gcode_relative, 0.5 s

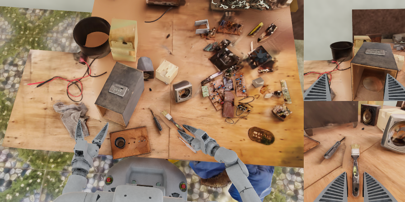R 418 -180 27, 54 61 -57, 75 -67 -1, 34. L 344 255 263, 94 -1 -34, -1 -100 -1, 119. Camera 31 -29 1407, 36 2 -93, 8 -100 1

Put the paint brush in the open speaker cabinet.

T1 G91 G1 X1.6 Y1.9 Z-7.4 A0.0 B0.0 C0.0 S35.9
